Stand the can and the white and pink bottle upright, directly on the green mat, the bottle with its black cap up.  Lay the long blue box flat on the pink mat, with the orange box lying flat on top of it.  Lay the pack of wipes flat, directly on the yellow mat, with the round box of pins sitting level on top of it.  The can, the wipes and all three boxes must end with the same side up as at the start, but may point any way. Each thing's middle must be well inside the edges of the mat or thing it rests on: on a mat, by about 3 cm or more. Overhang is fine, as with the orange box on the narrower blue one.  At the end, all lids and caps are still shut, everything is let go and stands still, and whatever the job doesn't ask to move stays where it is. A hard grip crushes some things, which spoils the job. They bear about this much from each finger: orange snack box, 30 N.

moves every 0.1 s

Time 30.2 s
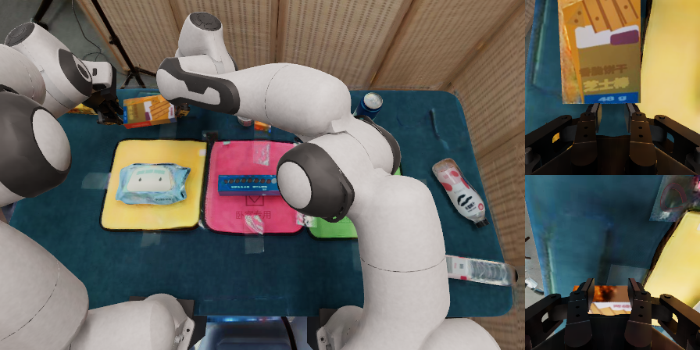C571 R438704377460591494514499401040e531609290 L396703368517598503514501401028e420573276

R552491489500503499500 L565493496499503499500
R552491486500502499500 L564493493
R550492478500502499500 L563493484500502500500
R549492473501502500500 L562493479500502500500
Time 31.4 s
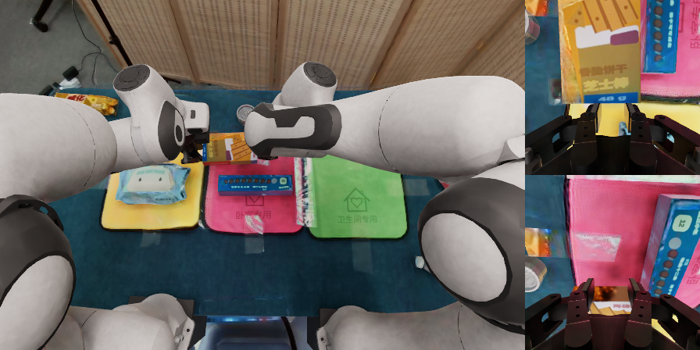C571 R500698336466594498503499400040e558565258 L457697333517598501503500400028e436557248

R531495451500503501500 L543498455500503499500
R529499453500503501500 L541500457500503500500
R522506463 L534506466
R516510470 L529510472
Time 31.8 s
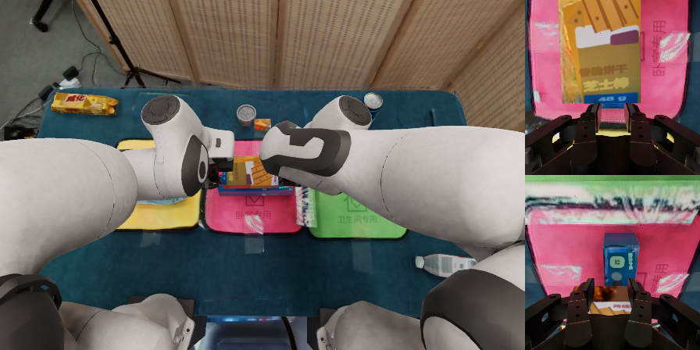C571 R513699319466594500499499400040e553558242 L470698317517599500499500400028e438555239

R506514483 L518515483
R501516491 L513517491
R495513497 L508514497
R495511499 L507510499
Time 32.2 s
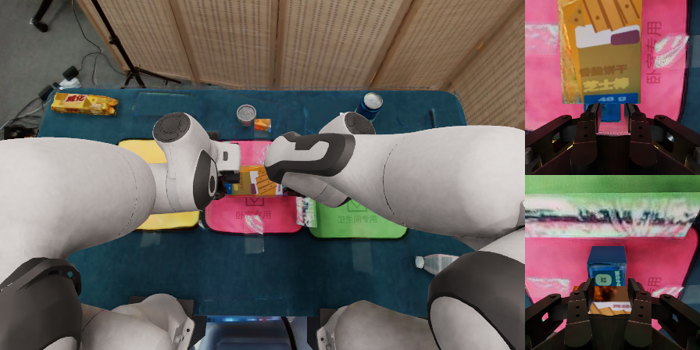C571 R515705316466594500499500400040e555559245 L473704314517599500500500400028e440556243

R495504499 L508502499
R494501499 L507500499
R494499499 L506499499
R494499499 L506499499
R494499499 L506499499
R494499499 L506499499
R494499499 L506499499
R494499498 L506499499
R498500500 L503499499
R501502501 L499500500
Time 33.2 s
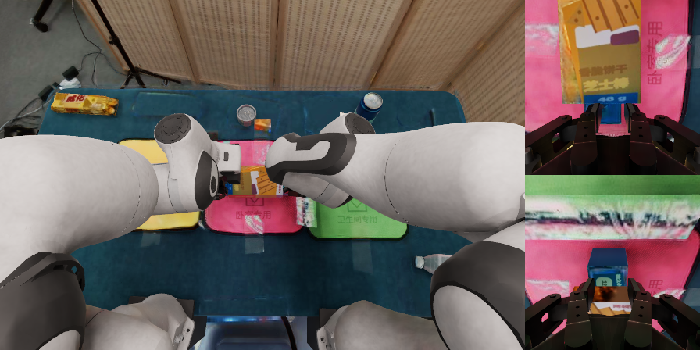C571 R516706316466594500499500400040e556559246 L473705314517599501500501400028e440556244

R506501501 L494499500
R511499500 L488498499
R512487499 L489486498
R508476498 L493474497
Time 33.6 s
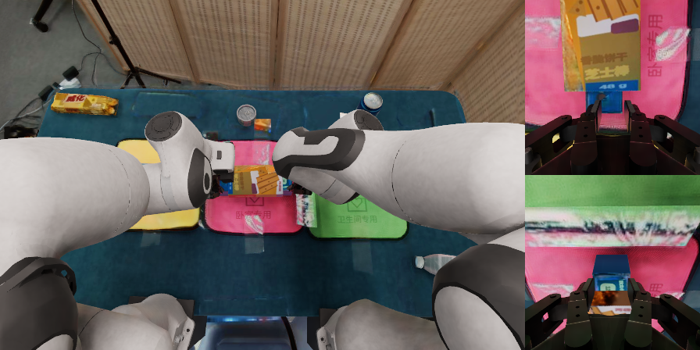C571 R519703317465594500499500400040e555558244 L469702314518598501499501400028e439556242

R513465505500500499500 L500467513500501501506
R521461512 L502470529499500502506
R536470525499503495512 L508489548498500504516
R543481532498505491512 L513504555498500505512
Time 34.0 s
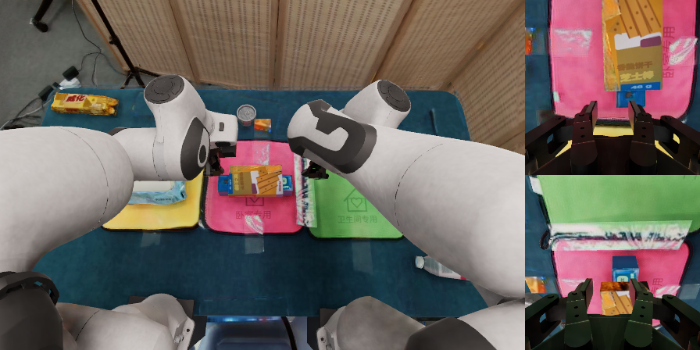C571 R530689325471596501496500400047e549556233 L472692328515599500499501400041e438556242

R543491537498505490517 L517516557499500506519
R542493537498504492509 L517515557500500505511
R544492537498504492516 L515511557500500505520
R544492537498504491508 L514512556499500505511
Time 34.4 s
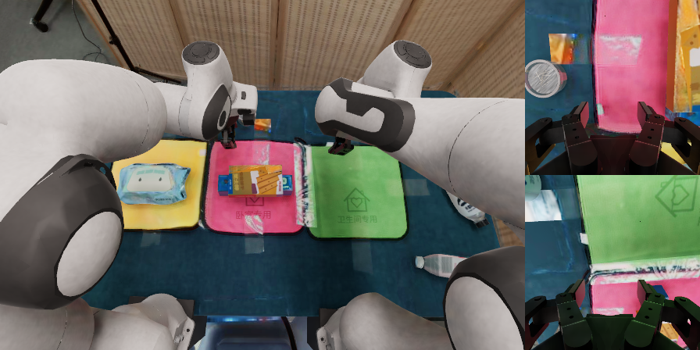C571 R548685341483599502490500401064e560558242 L479699352508600500498501400061e442565264

R542492537498504491515 L515514557499499506523
R543492538498504491508 L516515557500499506514
R539493534498503492513 L513518549500500506518
R534494530498503493507 L510522542500500504510
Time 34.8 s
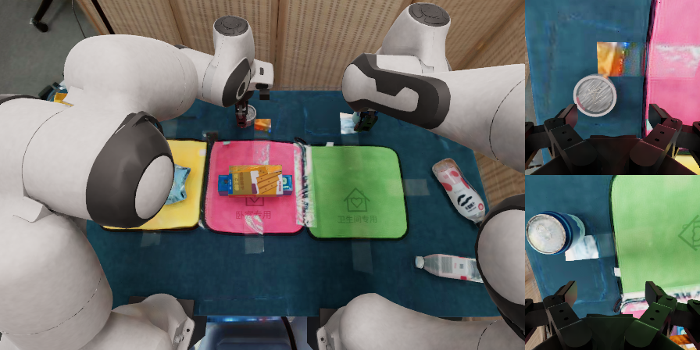C571 R564682355494600501485500401078e569562250 L485704371502600501499501400081e447577280

R523496520498503495507 L505522524
R516497514499502496500 L502519511
R507499505 L499509500
hold
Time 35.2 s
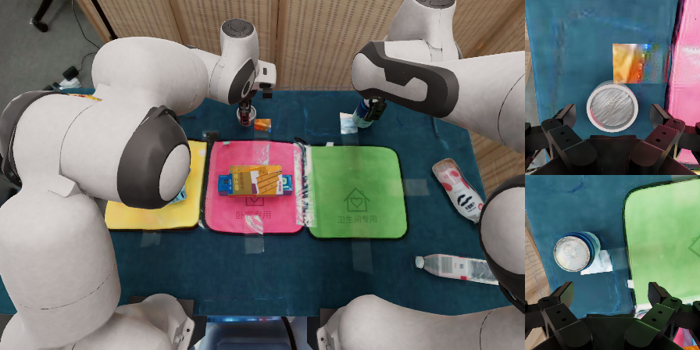C571 R571680362499600500482500402085e573565254 L486712378501600500499500400085e450584286

R500501498 L499498500
L499498500
hold
hold
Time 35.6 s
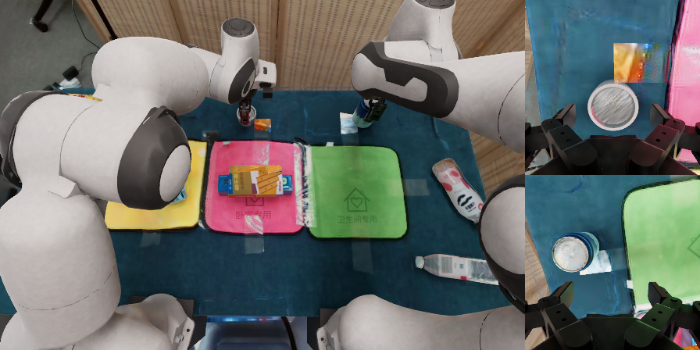C571 R571681361499600500482500402085e573565254 L486712378501600501499501400085e450584286

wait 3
L499503500
L499506500
L500506500
L501507501
L500507502
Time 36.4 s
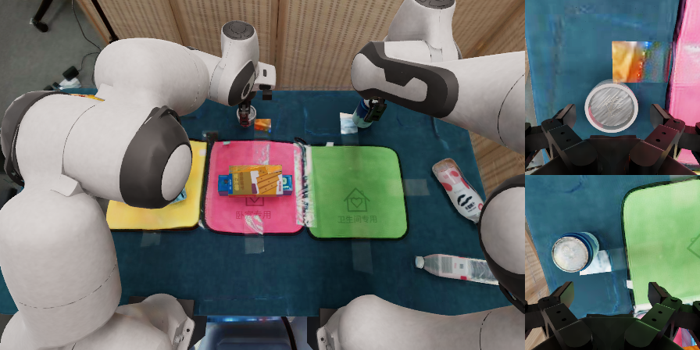C571 R571681361499600500482500402085e573565254 L486714377500600500499500400085e450585287

L499506502
L500507502
L501507502
L501506502
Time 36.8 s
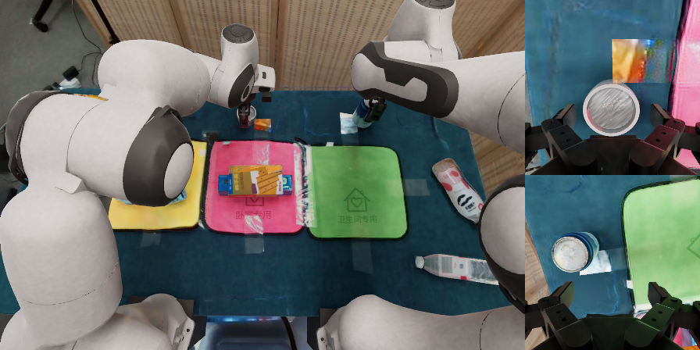C571 R571681361499600500482500402085e573565254 L486716377500600500499500400085e450586287

L501507502
L501506502
L501506502
L501507502500500500460
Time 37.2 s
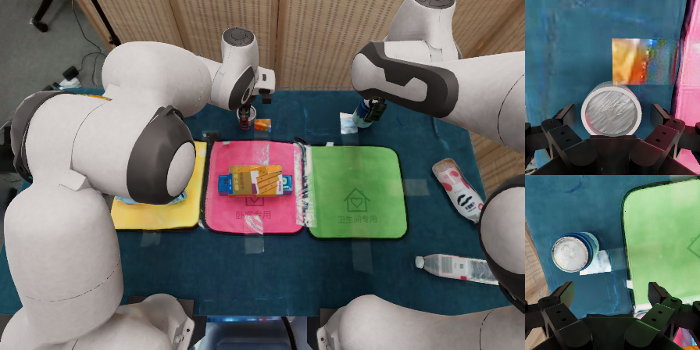C571 R571681361499600500482500402085e573565254 L486718377500600500499500400085e451587288

L500507502500500500460
L500506502500500500460
L501504502500500500460
L501501502500500500460
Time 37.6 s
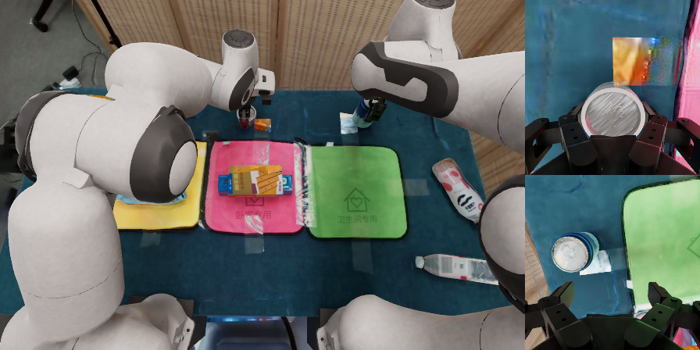C571 R571681361499600500482500402085e573565254 L486720377500600500499500400059e451588289

L501501501500500500460
L500501501500500500460
L500501501500500500460
L500488500
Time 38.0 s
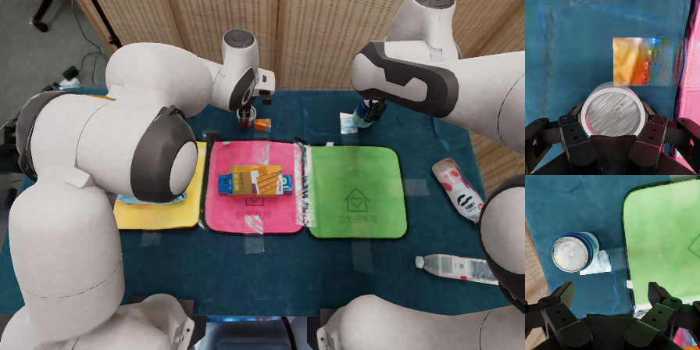C571 R571681361499600500482500402085e573565254 L486720378500600500499500400059e451587288

L499475499
L487463487
L476461476
L462473464
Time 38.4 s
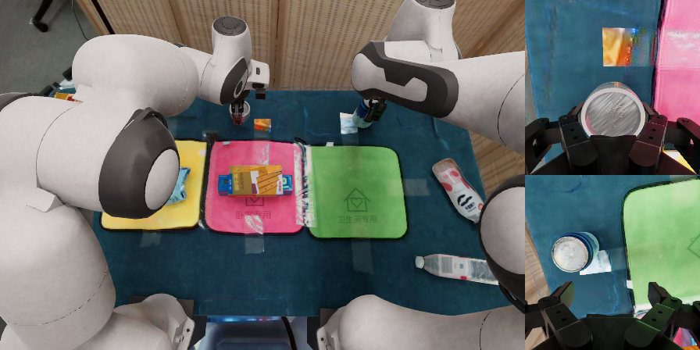C571 R571681361499600500482500402085e573565254 L479706372499600500499500400059e447578280

L457481461
L456489458
L456490458
L456490459
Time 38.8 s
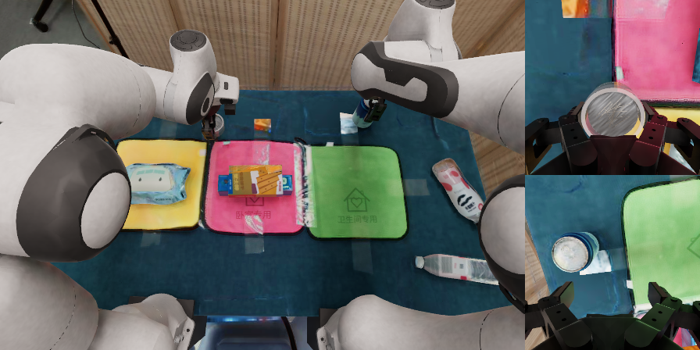C571 R571681361499600500482500402085e573565254 L460701356499600499499499400059e439566267

L456491459
L456491459
L456490459
L456489459
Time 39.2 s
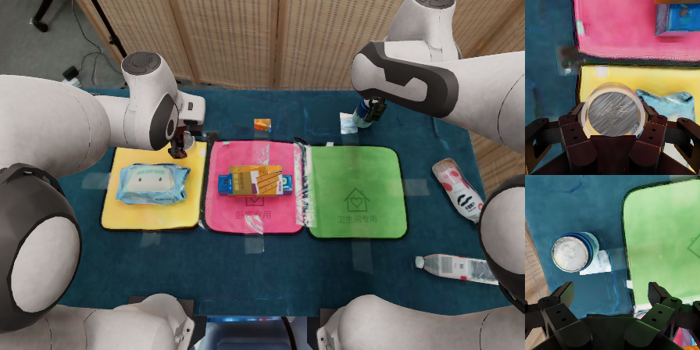C571 R571681361499600500482500402085e573565254 L441697340500600499499499400059e434559252

L456490460
L457494460
L458497461
L467505469
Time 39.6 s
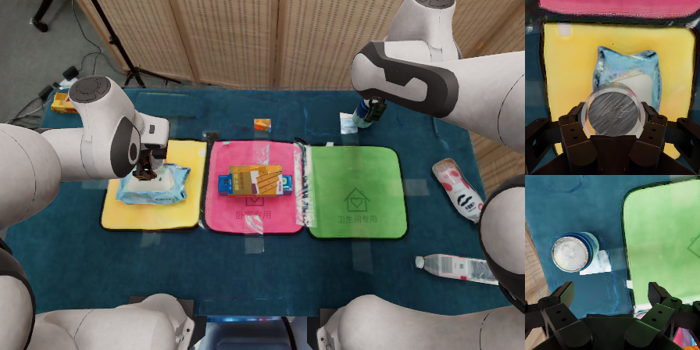C571 R571681361499600500482500402085e573565254 L423695324500600500499500400059e430555239

L475511477
L488515489
L494516495
L498513500
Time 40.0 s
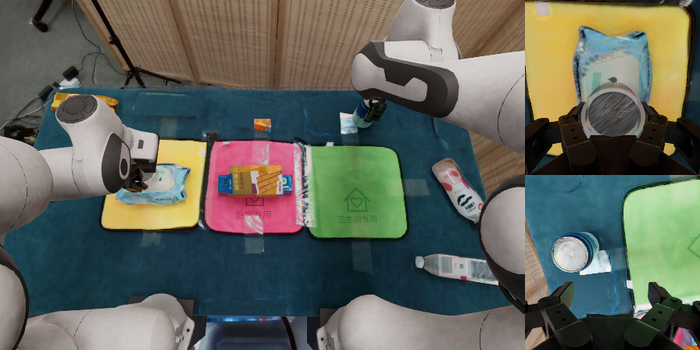C571 R571681361499600500482500402085e573565254 L418700320500600500499500400059e429555239

L499511500
L500507500
L500505500
L500504500
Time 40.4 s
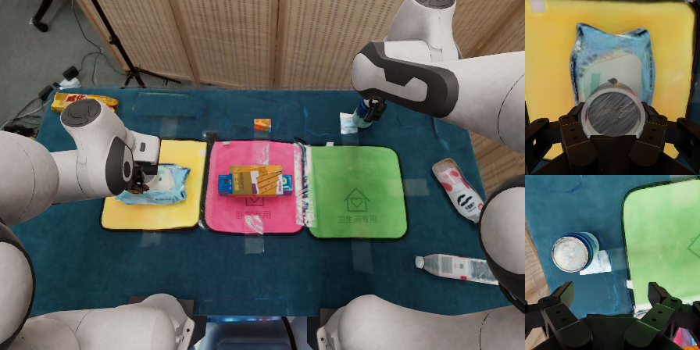C571 R571681361499600500482500402085e573565254 L418704320500600500499500400059e429556243

L500504500
L500503500
L500503500
hold
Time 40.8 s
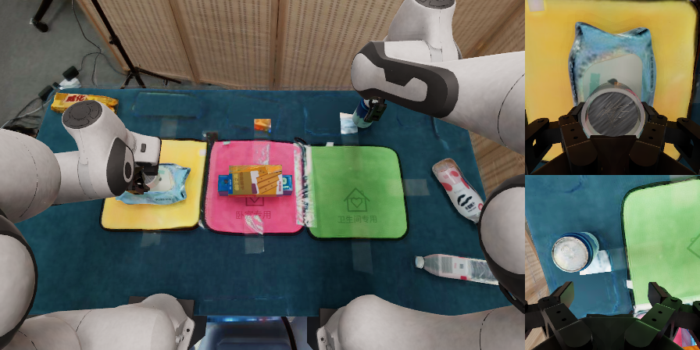C571 R571681361499600500482500402085e573565254 L418705320500600500499500400059e429556244

hold
hold
hold
R505507509500497500500 L500500500500500500526
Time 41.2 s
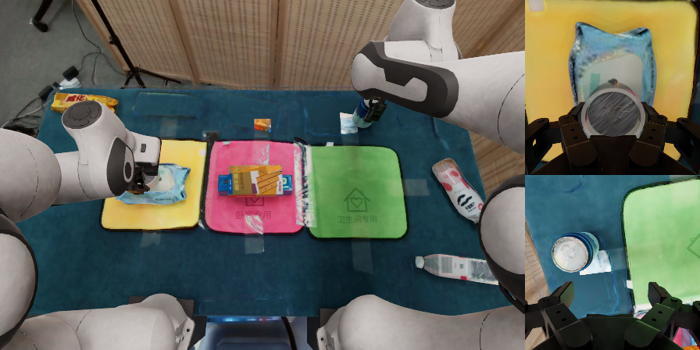C571 R571681361500600500483500401085e573566256 L418705320500600500499500400059e429556245

R511515517500494500500 L500500500500500500526
R518524530500491500500 L500499499500500500526
R522528535500490500500 L500498499500500500519
R517521529500492500500 L500486499500500500510
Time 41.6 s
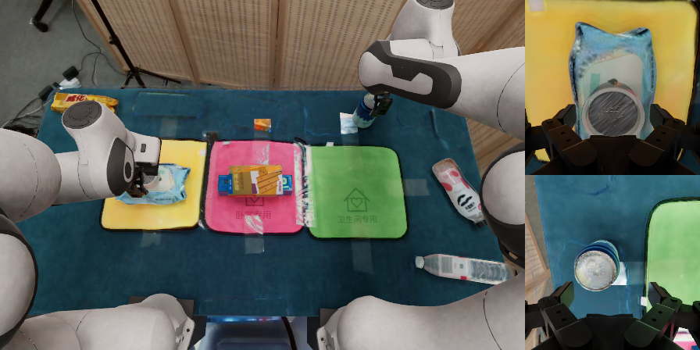C571 R579690372499600500495500400085e580573264 L418704320500600500499500400085e429556243

R511514520500494500500 L500474499
R504504509500497500500 L500460499
R502501504 L500456498
L499464498
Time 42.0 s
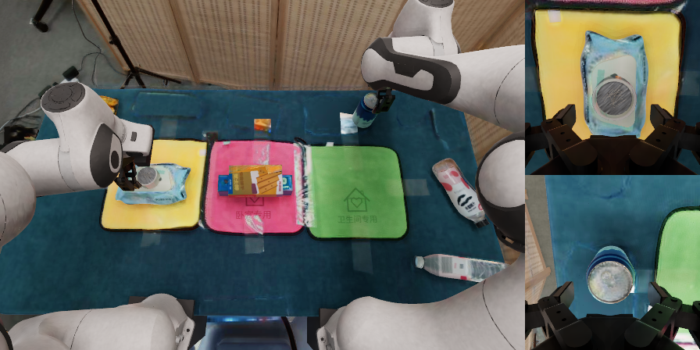C571 R581692375499600499499499400085e582577268 L418689320501600501499501400085e430554230

L499474498
L499491498
L499498499
hold
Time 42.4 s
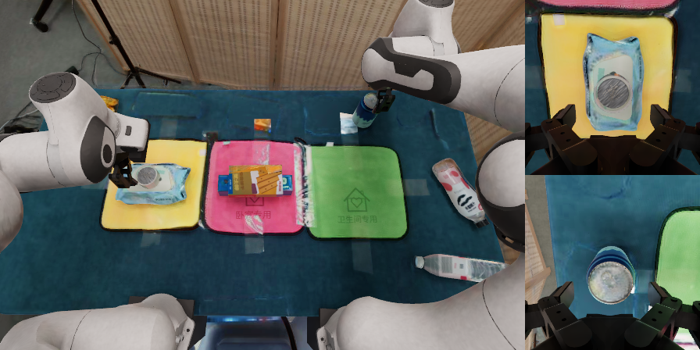C571 R581692375499600499499499400085e582577268 L418685320501600500499500400085e430554224

hold
hold
hold
hold
hold
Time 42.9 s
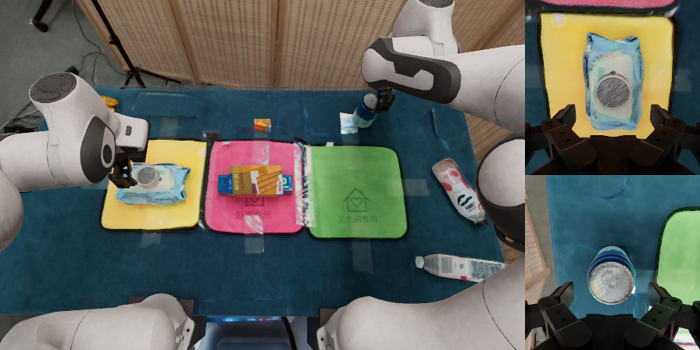C571 R581692375499600500499500400085e582577268 L418685320500600500499500400085e430554224

hold
R500503500
R500506500
R500507501
R501506502
R502506501
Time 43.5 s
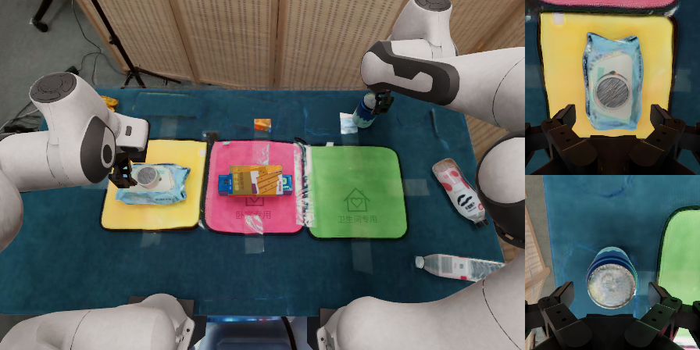C571 R581695375499600499499499400085e583578269 L418685320500600500499500400085e430554224

R501506501
R500507501
R500507501
R501506500
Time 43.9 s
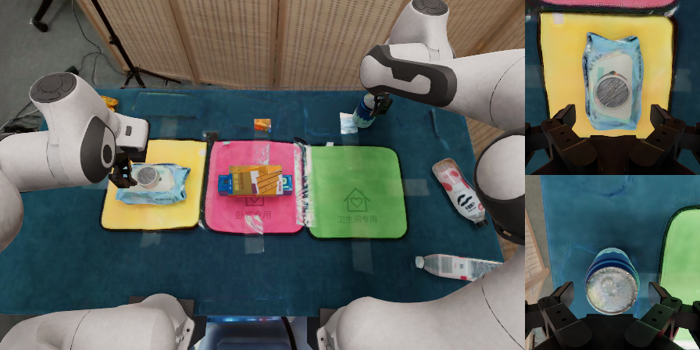C571 R581698375499600499499499400085e584580270 L418685320500600500499500400085e430554224

R501507500
R500507500
R500506501
R500506501
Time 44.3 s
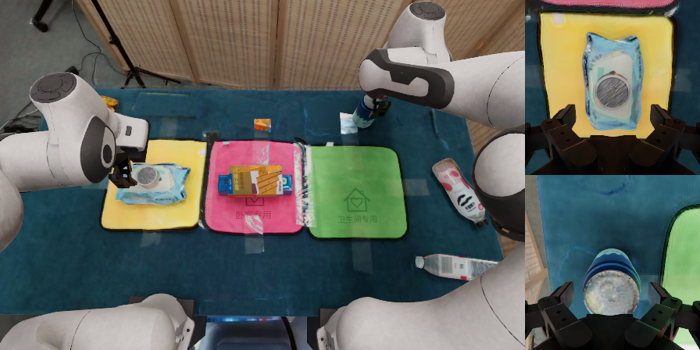C571 R581700375499600499499499400085e584581271 L418685320500600500499500400085e430554224

R501506500
R500507500
R500507500500500499460
R500507501500500499460
